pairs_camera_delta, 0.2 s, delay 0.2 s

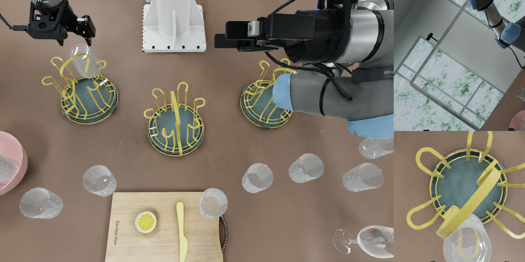R -366 -266 767, -7 32 95, -100 1 -7, 79. L 31 -136 363, -100 3 -8, -9 -19 98, 88. Camera 815, 7 -41 -91

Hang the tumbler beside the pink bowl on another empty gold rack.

R: position x=+2 y=-12 z=-29 rotation rx=-0.1 ry=+0.1 rz=+0.1 | L: position x=+0 y=+0 z=+0 grip=-1
